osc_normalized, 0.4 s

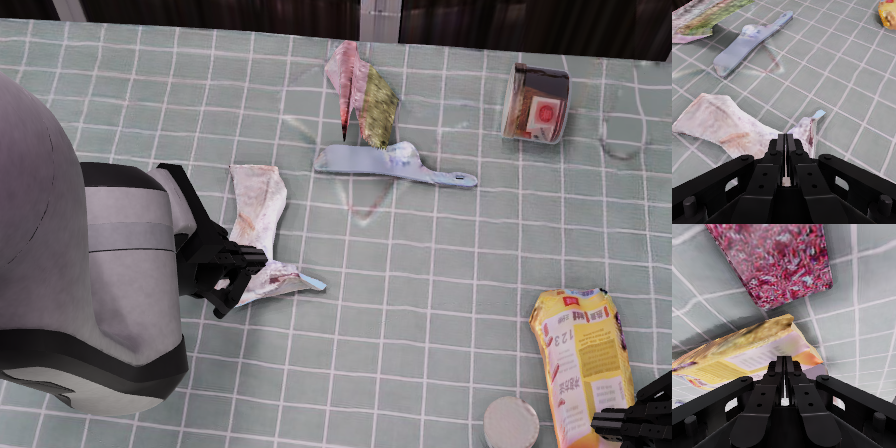R 340 -275 44, 18 60 -78, -96 28 0, 1. L 460 98 51, 40 -54 -74, -81 -59 -1, 1. Camera 86 -44 890, 45 6 -89, 13 -99 0

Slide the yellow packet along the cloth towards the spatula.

[0.000, 0.000, 0.000, 0.000, 0.000, 0.000, 1.00, 0.000, 0.000, 0.000, 0.000, 0.000, 0.000, 1.00]
